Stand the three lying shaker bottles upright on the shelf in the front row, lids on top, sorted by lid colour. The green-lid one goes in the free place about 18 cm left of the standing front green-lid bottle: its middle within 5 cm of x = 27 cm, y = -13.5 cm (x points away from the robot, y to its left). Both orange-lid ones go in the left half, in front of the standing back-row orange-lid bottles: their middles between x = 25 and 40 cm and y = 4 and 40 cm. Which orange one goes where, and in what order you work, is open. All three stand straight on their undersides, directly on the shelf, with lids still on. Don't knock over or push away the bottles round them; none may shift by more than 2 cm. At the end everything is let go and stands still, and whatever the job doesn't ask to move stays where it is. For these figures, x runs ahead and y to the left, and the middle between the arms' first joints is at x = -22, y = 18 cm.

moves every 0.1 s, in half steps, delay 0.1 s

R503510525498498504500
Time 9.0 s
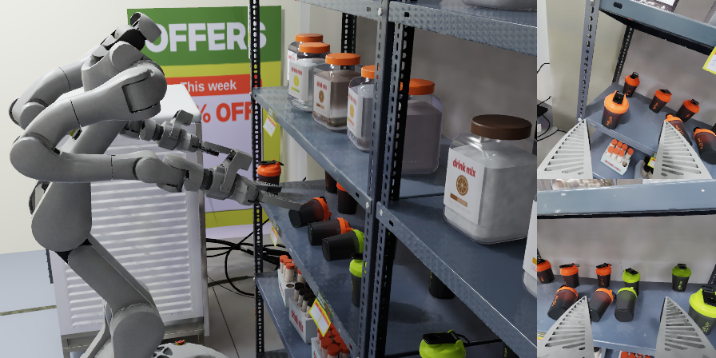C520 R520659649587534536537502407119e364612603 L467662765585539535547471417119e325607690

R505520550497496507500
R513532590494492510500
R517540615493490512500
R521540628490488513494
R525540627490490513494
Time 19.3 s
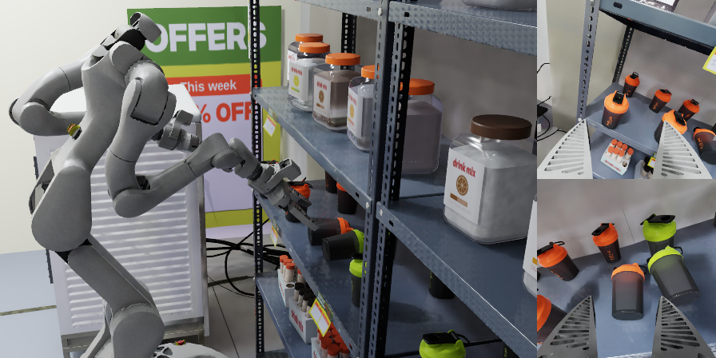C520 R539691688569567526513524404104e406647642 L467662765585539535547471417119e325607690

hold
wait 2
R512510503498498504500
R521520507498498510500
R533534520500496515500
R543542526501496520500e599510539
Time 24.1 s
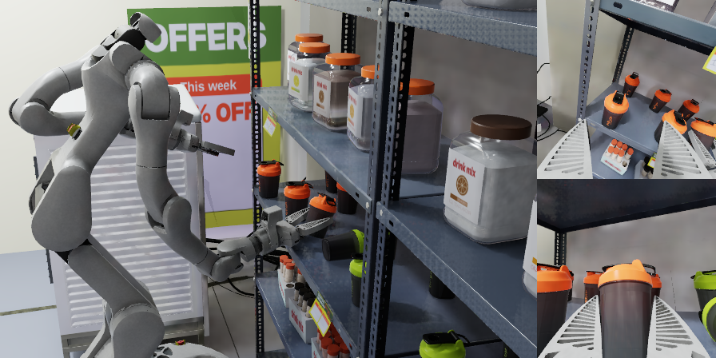C520 R546696708583483553554502416085e430656627 L467662765585539535547471417119e325607690

R474520479
R474518479
R478516480
R488508486
R497504492
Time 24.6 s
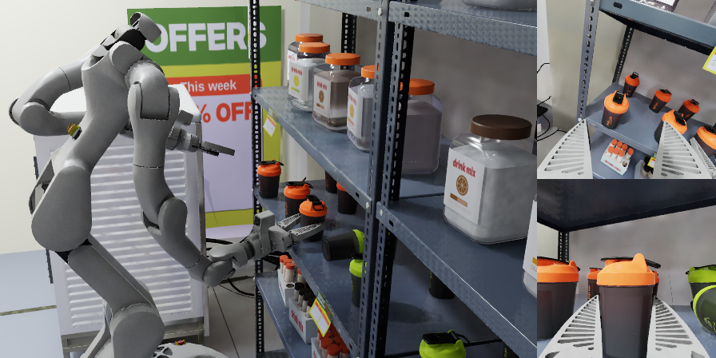C520 R541699705584484553553502416084e428656626 L467662765585539535547471417119e325607690

R500504494
R500504494500500500506
R500504494
R504504495
R503504497
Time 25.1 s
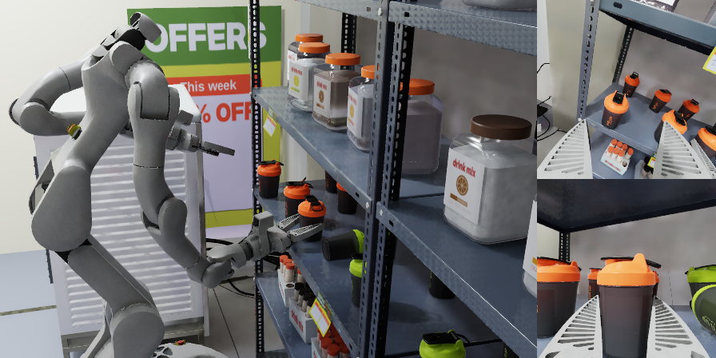C520 R541699704583484553554502416083e428656626 L467662765585539535547471417119e325607690

R503504497
R503502497499502502533
R503502497499502502533
R493494486498500504521
R482490480498500506500
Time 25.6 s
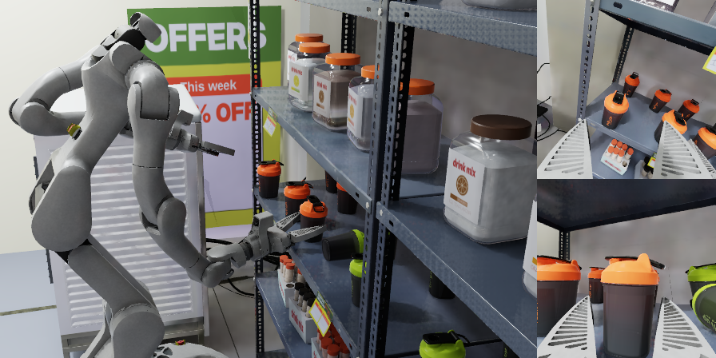C520 R540699704583485553554502416113e423655621 L467662765585539535547471417119e325607690

R455484466493500512500
R440478451489502515500
R424474438487502521500
R424474432486502523500
R452464411486506529500
